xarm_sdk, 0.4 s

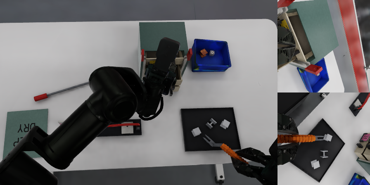R 279 -314 90, 42 40 -81, 69 -72 0, 18. L 569 -117 140, 70 -31 -64, -40 -92 0, 0. Camera 174 11 858, 38 -4 -92, -2 -100 4
right.set_servo_cartesian([278.6, -314.4, 90.3, 180.0, -35.5, 43.9])
right.set_gripper_position(160)
left.set_servo_cartesian([569.2, -116.9, 140.2, 179.8, -50.0, -23.6])
left.set_gripper_position(0)

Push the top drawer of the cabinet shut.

right.set_servo_cartesian([278.5, -314.5, 90.2, 180.0, -35.5, 43.9])
right.set_gripper_position(0)
left.set_servo_cartesian([582.3, -113.4, 140.0, 180.5, -49.9, -23.9])
